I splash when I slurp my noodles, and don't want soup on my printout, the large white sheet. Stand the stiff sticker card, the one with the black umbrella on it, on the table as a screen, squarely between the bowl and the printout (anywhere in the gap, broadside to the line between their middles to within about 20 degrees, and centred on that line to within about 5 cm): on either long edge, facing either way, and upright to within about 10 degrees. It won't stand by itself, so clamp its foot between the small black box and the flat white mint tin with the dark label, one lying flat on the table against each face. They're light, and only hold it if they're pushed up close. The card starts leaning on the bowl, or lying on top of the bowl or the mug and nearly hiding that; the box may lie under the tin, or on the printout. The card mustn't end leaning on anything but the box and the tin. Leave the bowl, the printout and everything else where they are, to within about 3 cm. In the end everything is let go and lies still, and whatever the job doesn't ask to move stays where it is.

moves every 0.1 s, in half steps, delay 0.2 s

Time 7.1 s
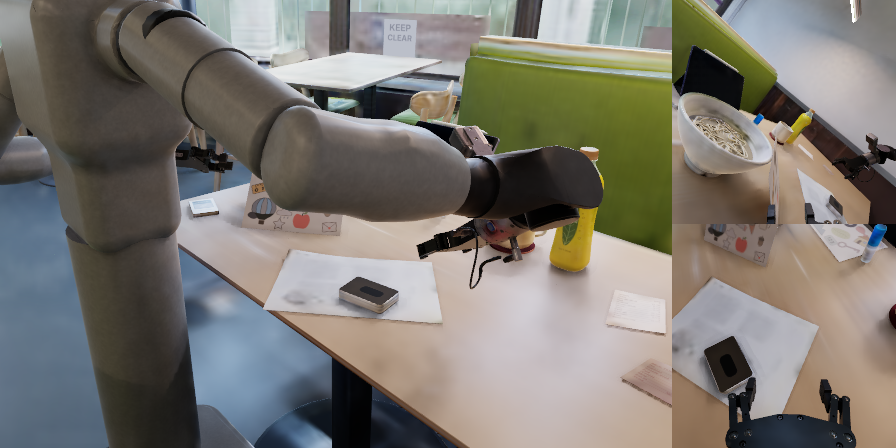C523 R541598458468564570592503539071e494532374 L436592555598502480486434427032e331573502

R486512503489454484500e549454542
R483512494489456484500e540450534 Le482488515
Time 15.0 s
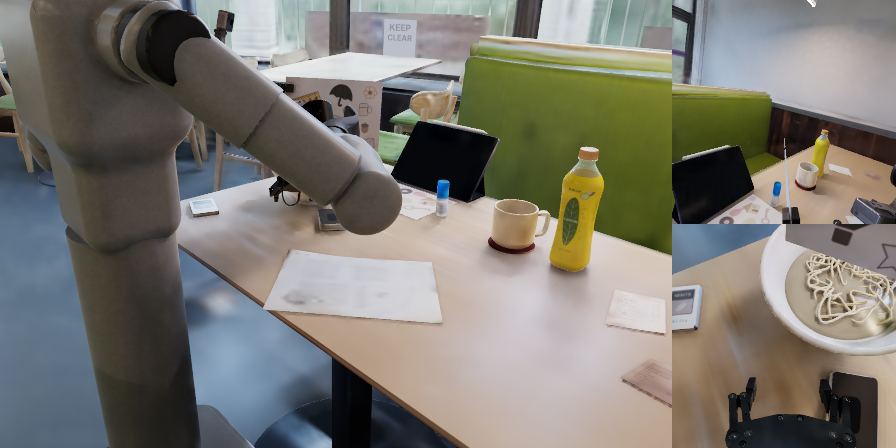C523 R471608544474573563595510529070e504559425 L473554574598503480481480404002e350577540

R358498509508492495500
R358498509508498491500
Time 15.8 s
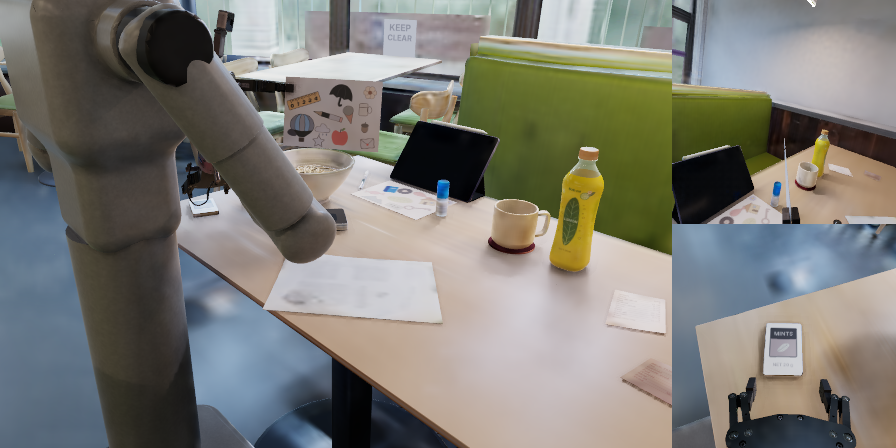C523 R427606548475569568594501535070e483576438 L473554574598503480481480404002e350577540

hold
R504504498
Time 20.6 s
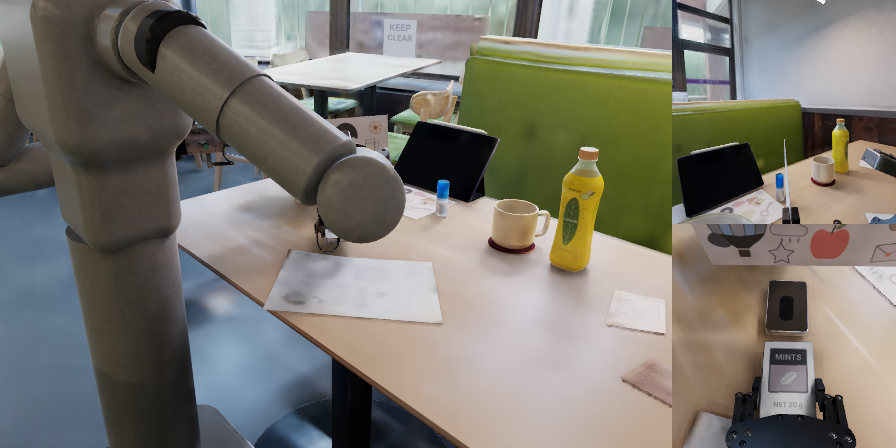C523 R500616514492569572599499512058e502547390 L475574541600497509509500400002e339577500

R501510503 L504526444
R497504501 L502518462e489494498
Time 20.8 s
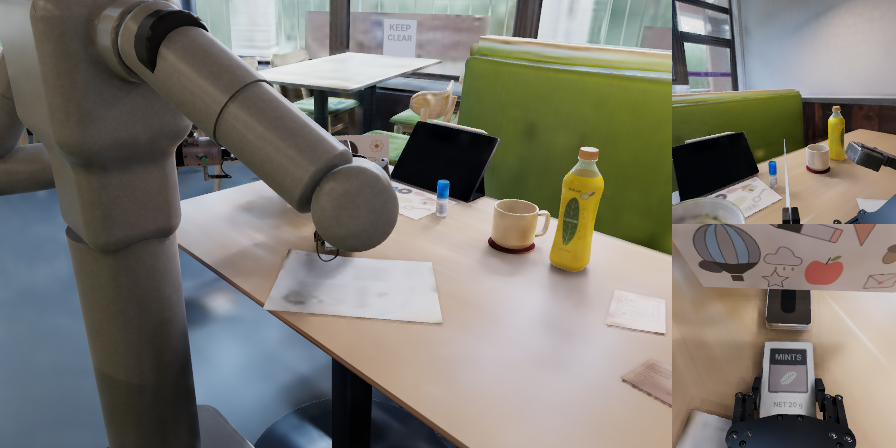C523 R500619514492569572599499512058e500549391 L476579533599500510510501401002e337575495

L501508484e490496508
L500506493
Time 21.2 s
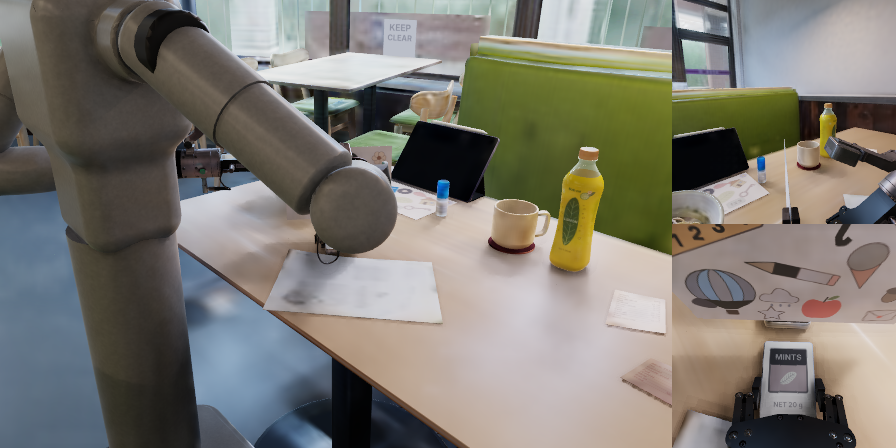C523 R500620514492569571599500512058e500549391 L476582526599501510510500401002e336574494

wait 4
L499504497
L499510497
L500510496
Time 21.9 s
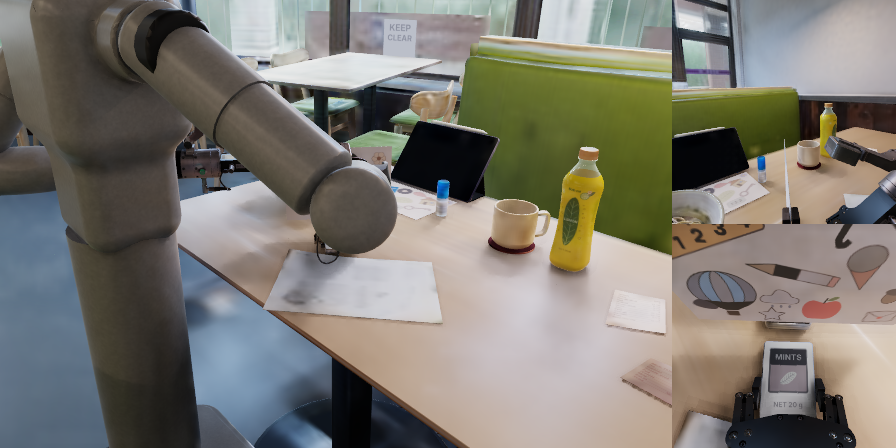C523 R499620514491569572599500512058e500549391 L476582527599501510510500401002e336574494

L499512497
L501512498
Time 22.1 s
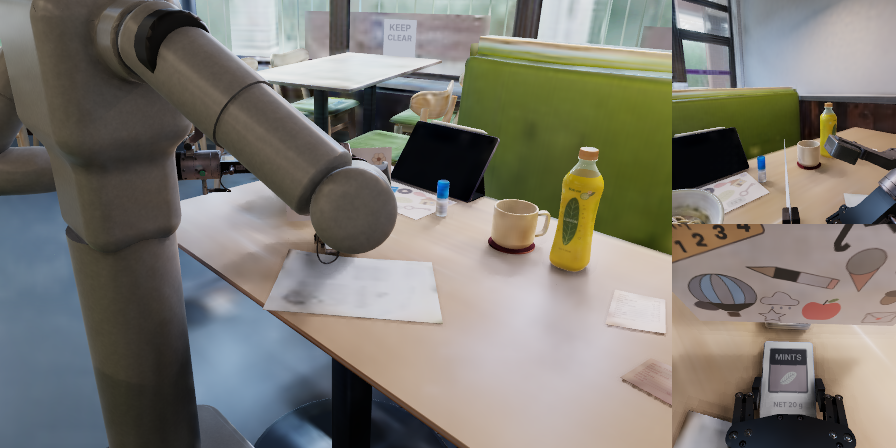C523 R500620514491569572599500512058e500549391 L476583526599501510510500401002e336574494

L501512498
L501510498e496502514
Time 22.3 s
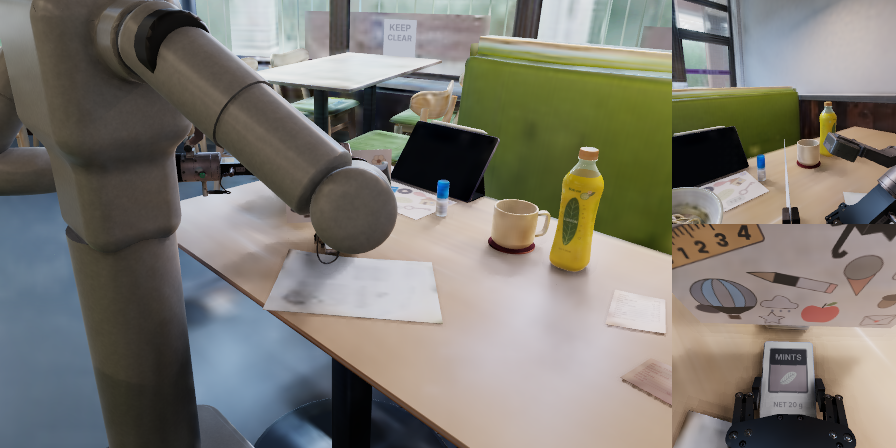C523 R500620514491569572599500512058e500549391 L476584526599501510510500401002e336574494

L500512500e495502516
L499510497
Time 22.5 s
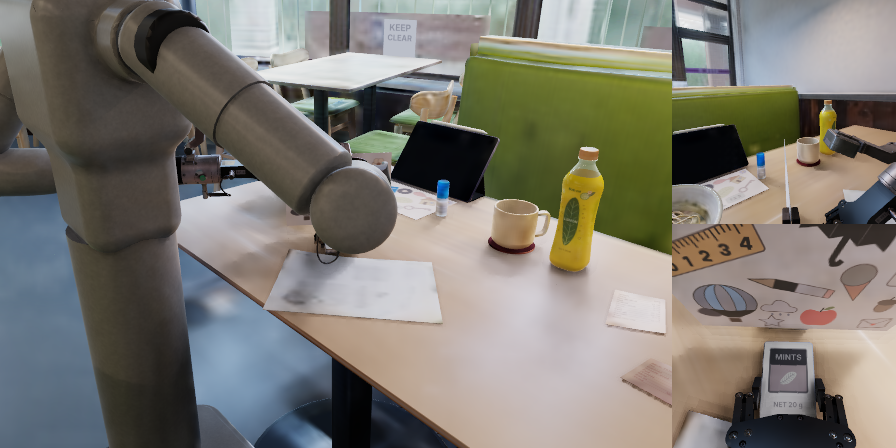C523 R500620514491569572599500512058e500549391 L476585526599501511511500401002e336574495

L501510498
L501512498
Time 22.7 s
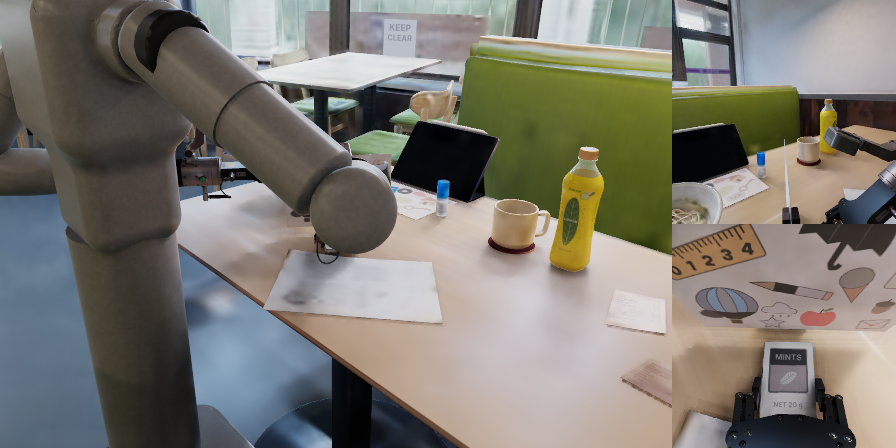C523 R500620514491569572599500512058e500549391 L476586526599501510510500401002e336575496

L500510500
L500510500
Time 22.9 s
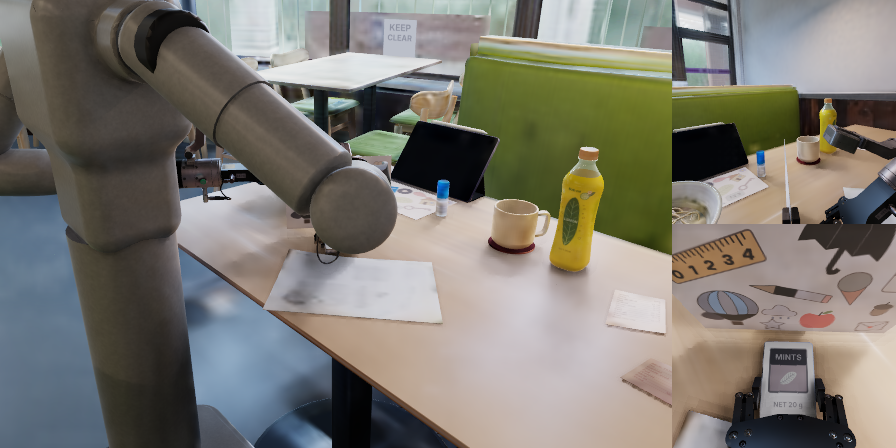C523 R500620514491569572599500512058e500549391 L476587526599501510510500401002e336575496

L500510500
L500510500
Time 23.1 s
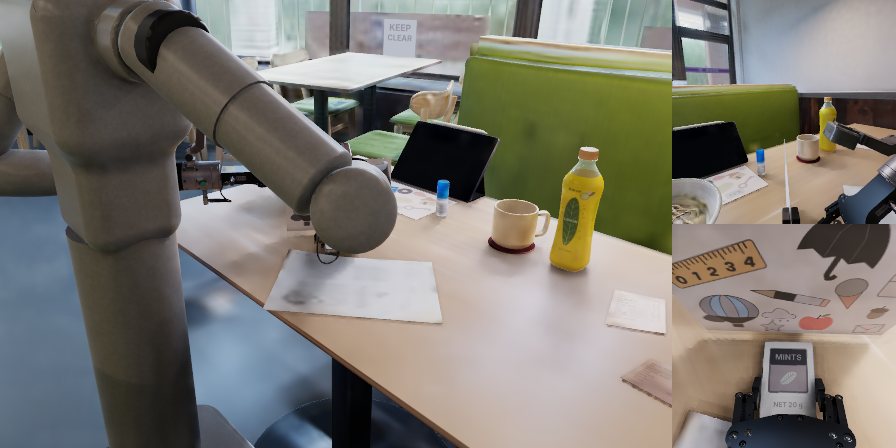C523 R500620514491569572599500512058e500549391 L476588526599501510510500401002e336575496

L500510500
L500512500
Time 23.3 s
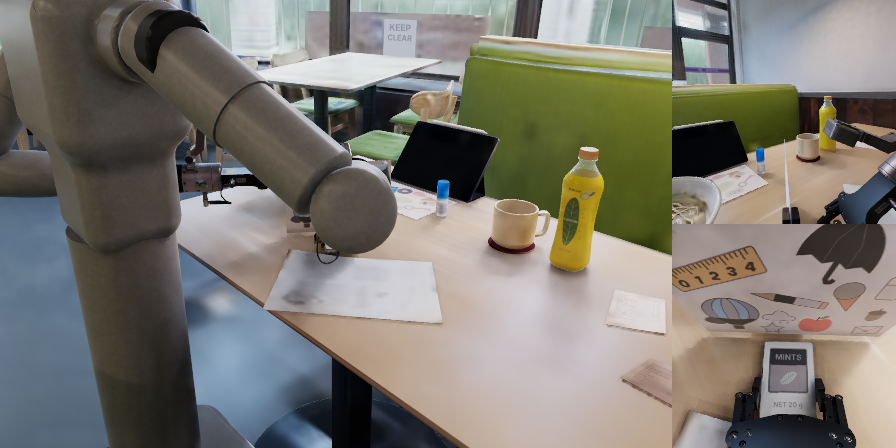C523 R500620514491569572599500512058e500549391 L476589526599501510510500401002e336575496

L500510500
L502512501
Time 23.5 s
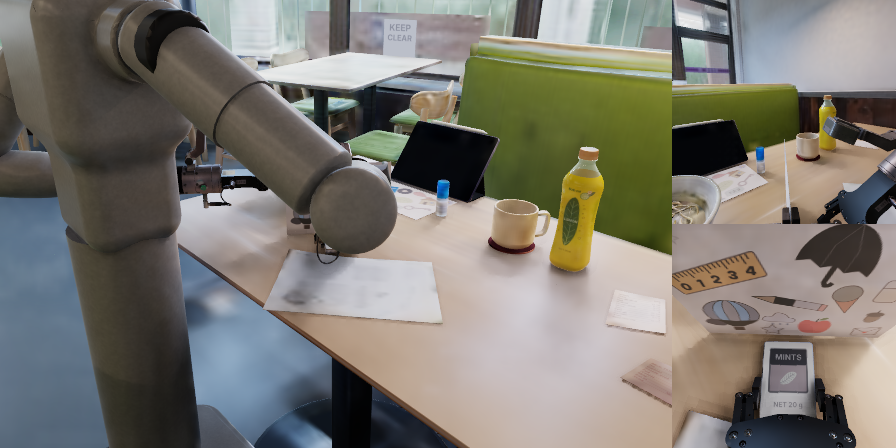C523 R500620514491569572599500512058e500549391 L476590526599501510510500401002e336575496

L500500500
L500500500500500500499
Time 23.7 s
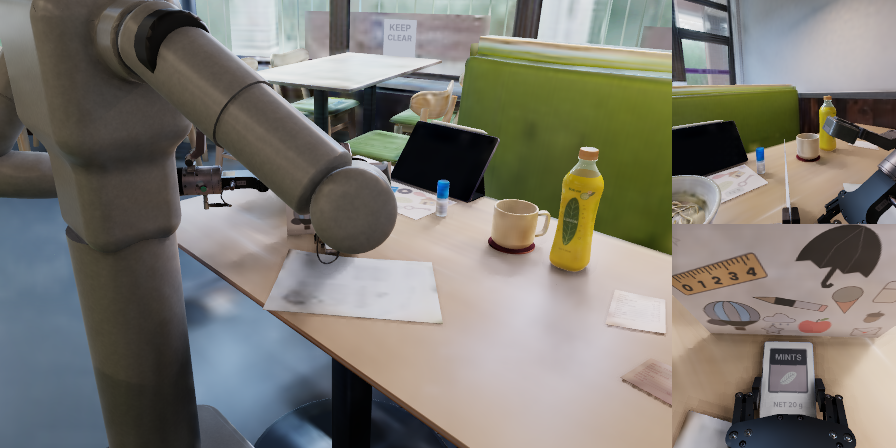C523 R500620514491569572599500512058e500549391 L476590526599500510510500401002e336575497

hold
hold
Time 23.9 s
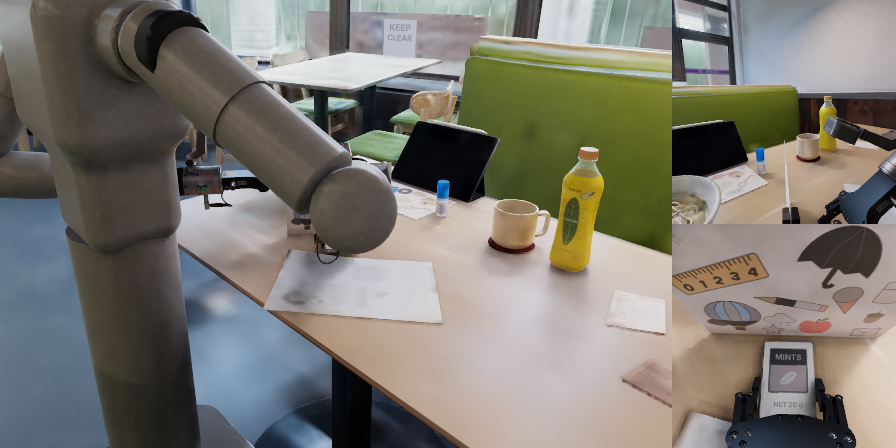C523 R500620514491569572599500512058e500549391 L477590526599500510510500401002e336575497

hold
hold
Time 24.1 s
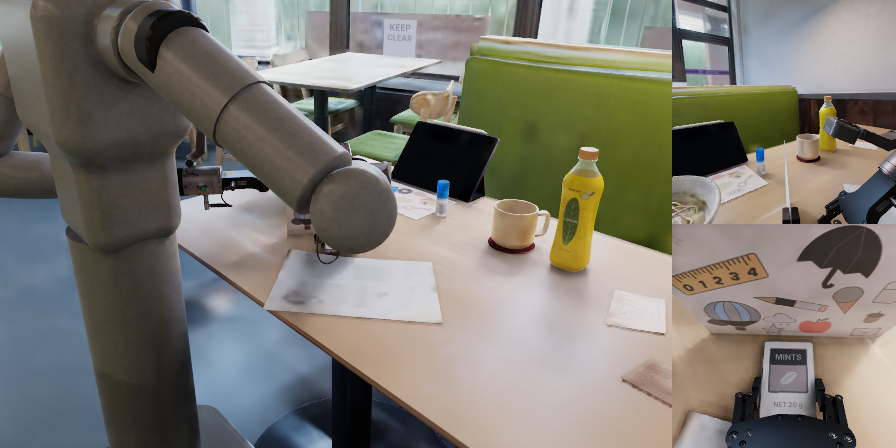C523 R500620514491569572599500512058e500549391 L477590526599500510510500401002e336575497

R499502509 L500500504
R498504518 L499500506
R500500523 L499500509
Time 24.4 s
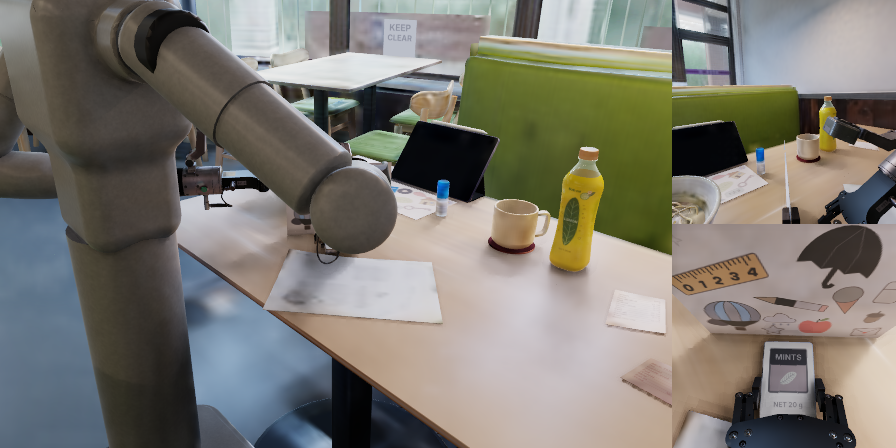C523 R499620514491569572599500512058e500550391 L476590526599500510510500401002e336575497

R500498523 L499500509
R499498516 L500500507500500500515
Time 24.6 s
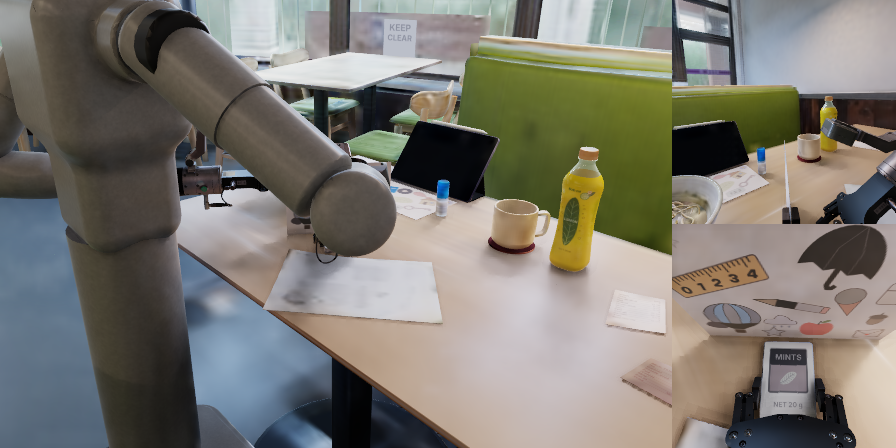C523 R499621516491569572599500512058e500551393 L476590527599500510510500401002e336575497

R502498508 L501500503500500500515
R504500505 L501500503500500500512
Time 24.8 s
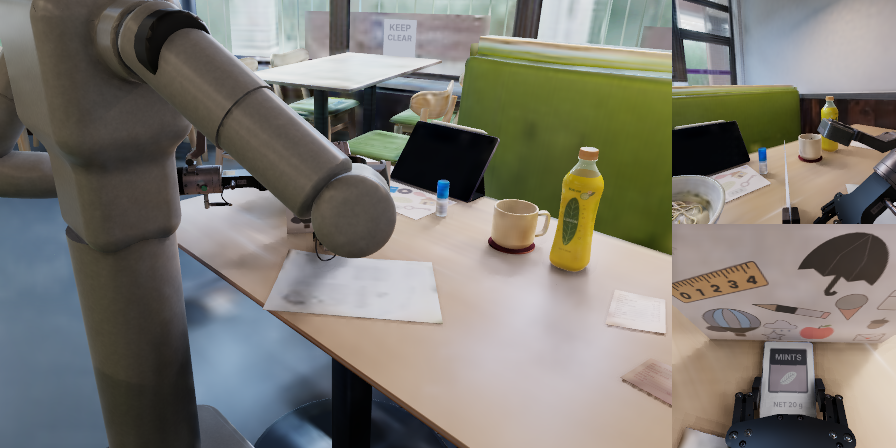C523 R499621518491569572599500512058e500552394 L476590528599500511511500401002e336575497

R503500507 L500500504
R502500508 L499500506
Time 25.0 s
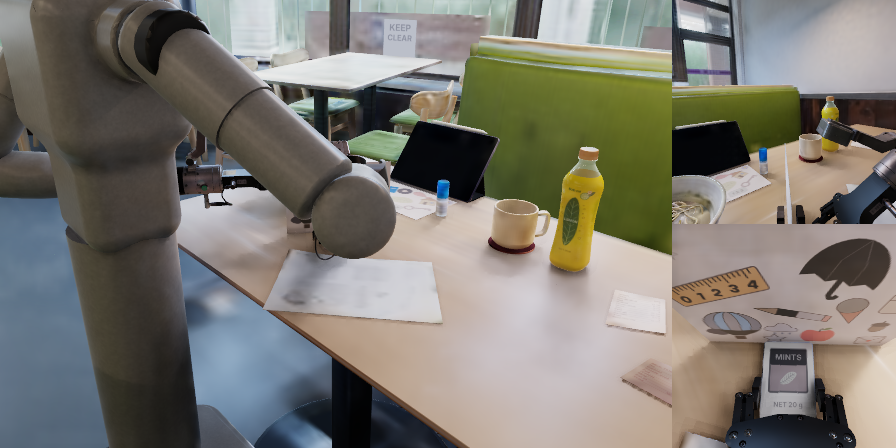C523 R498621518491569572599500512058e500552395 L476590528599500511511500401014e336575497

R503498507 L500500504
R504498505
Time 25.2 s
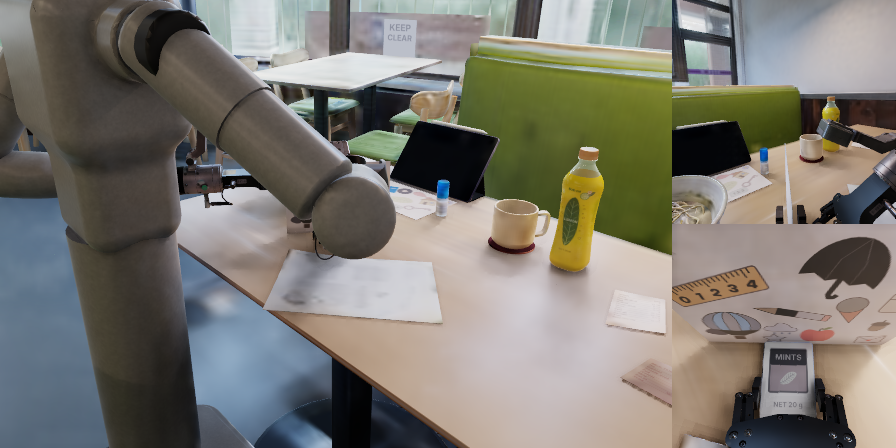C523 R498621519491569572599500512058e500553395 L476590529599500511511500401015e336575497

R503498502
hold
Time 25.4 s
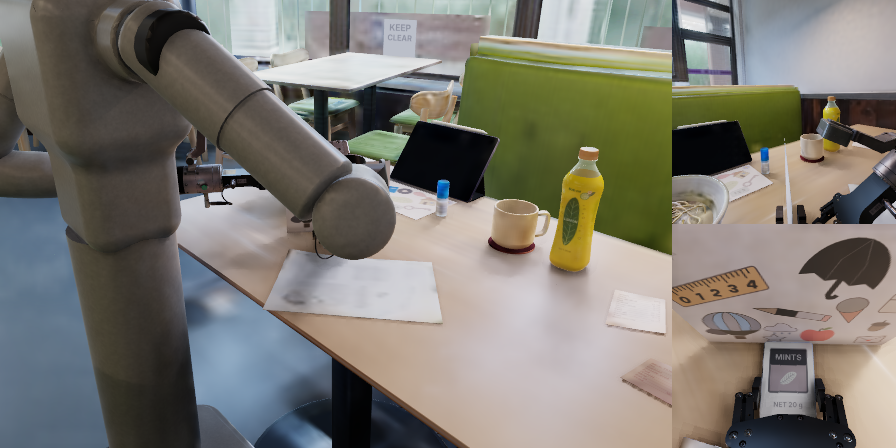C523 R498621520491569572599500512058e500553396 L476590529599500511511500401015e336575498

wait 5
R500502500500500500514 L499500502500500500525
R500502500500500500513 L499500502500500500525
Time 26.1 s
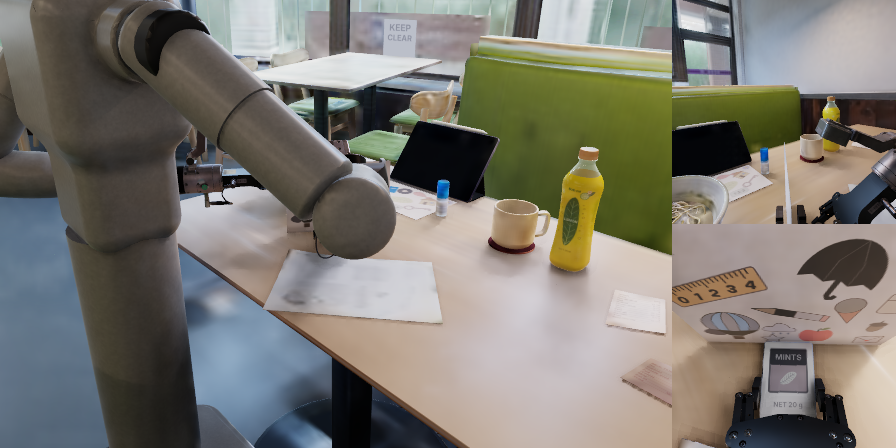C523 R499621520491569572599500512058e501553396 L476590529599500511511500401015e336576498

R500492496500500500511 L489500498500500500517
R502482489 L480500497
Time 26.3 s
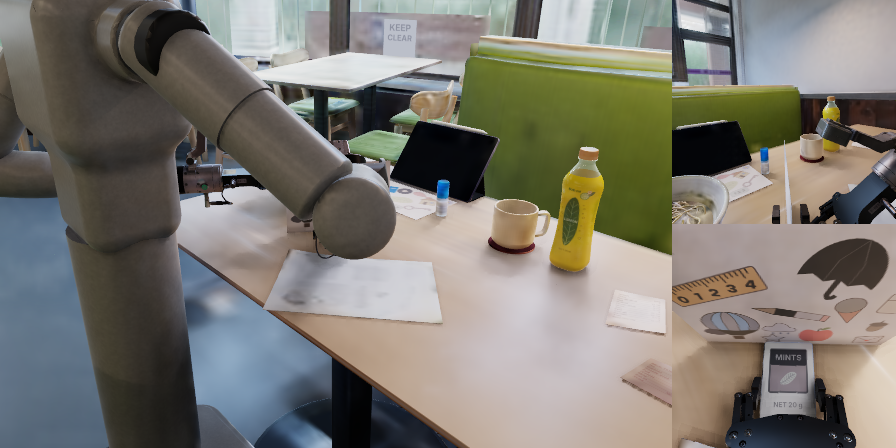C523 R499621520491569572599500512064e501553396 L476590529599500511511500401029e336575498

R504458479 L454498498
R506440471 L436496498
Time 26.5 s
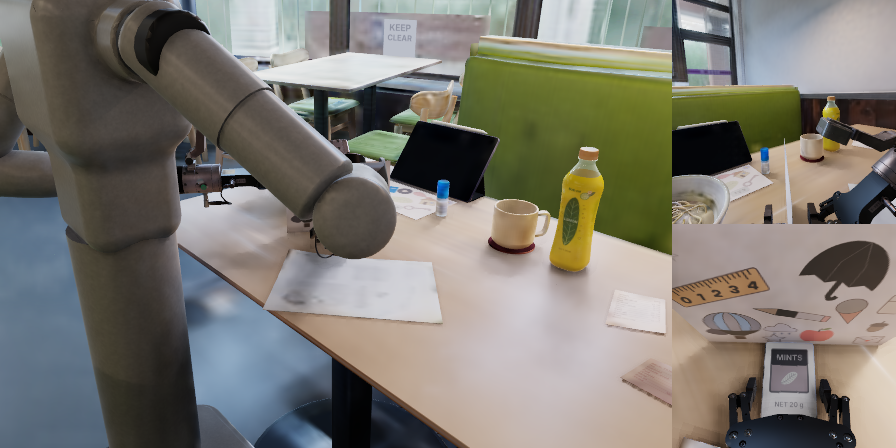C523 R499620519491569572599500512070e501552395 L475590529599500511511500401039e335575498

R506430471 L445484520501500503524
R507428474 L467470543501500503524
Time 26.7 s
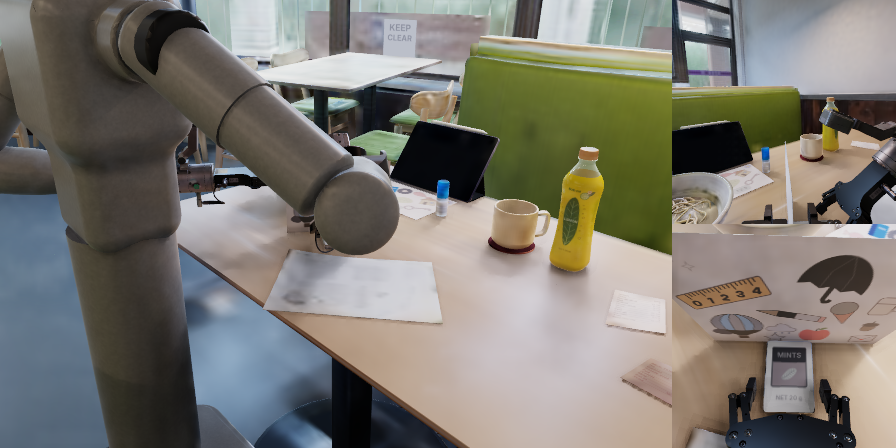C523 R499615517491569572599500512070e501550393 L470590529599499511511500401039e332572498

R506444483 L484468542501500498524
R506464490e495488485 L492478528501500498512
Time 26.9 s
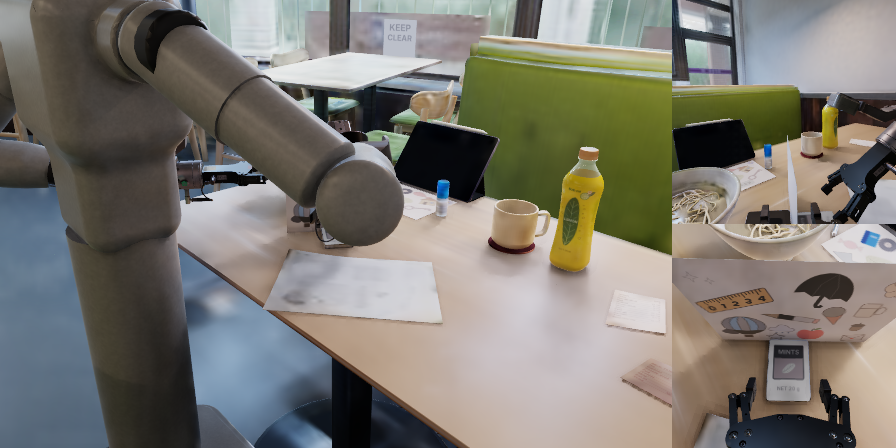C523 R499608514491569571599501512070e502545390 L466588532599500510510500401052e327569498

R500486496e495500492 L497490512500500500506
R498496496 L500494504
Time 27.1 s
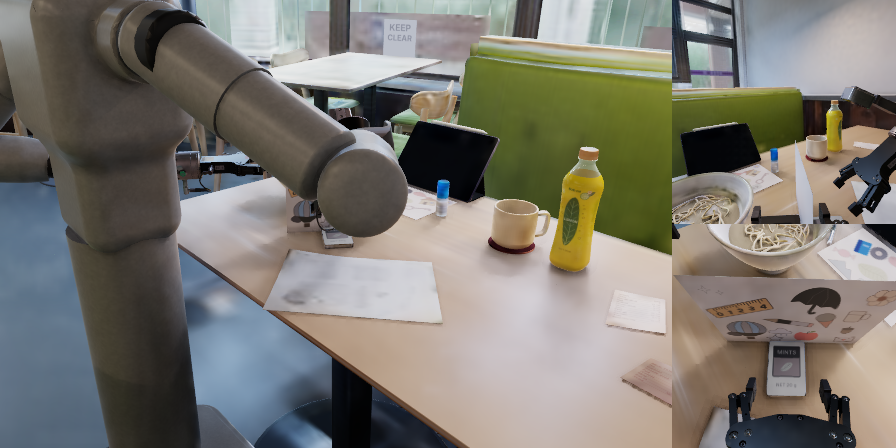C523 R500603513491569572599500512070e502543388 L464585536599500510510500401066e326569500

hold
hold
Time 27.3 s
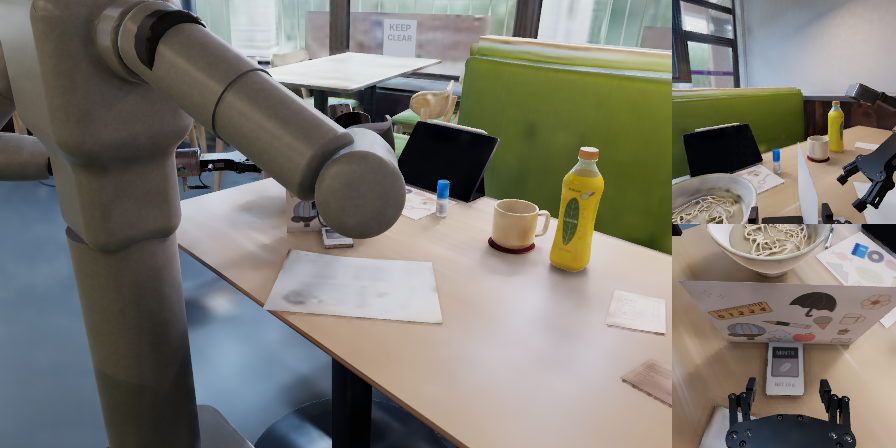C523 R500602513492569572599499512070e501543387 L464584537599500511511500401069e326568501

hold
hold
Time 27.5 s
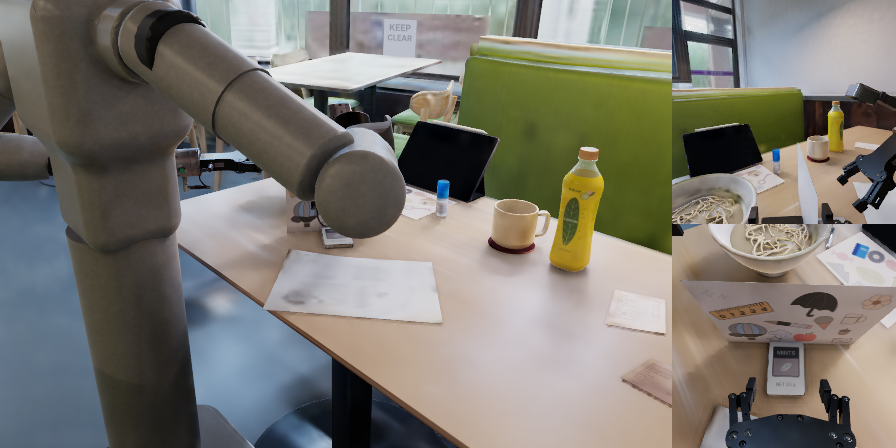C523 R500601513491569572599499512070e501543387 L464584537599500511511500401069e326568501

hold
hold
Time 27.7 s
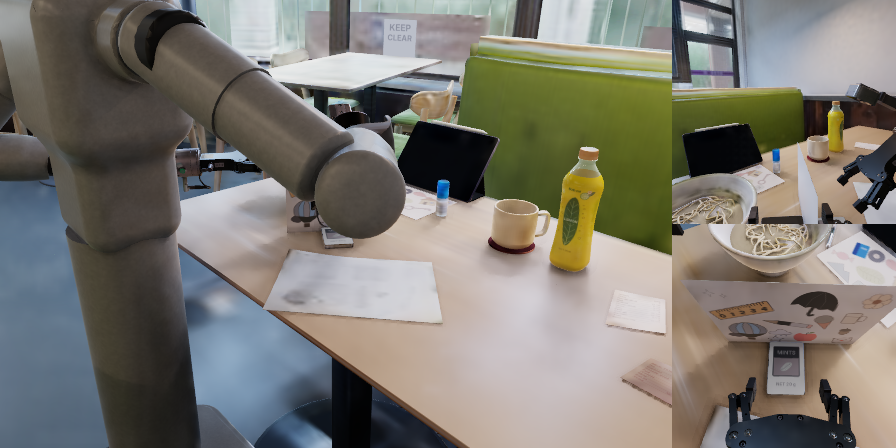C523 R500602512491569572599500512070e501543387 L464584537599500511511500401069e326568501

hold
hold
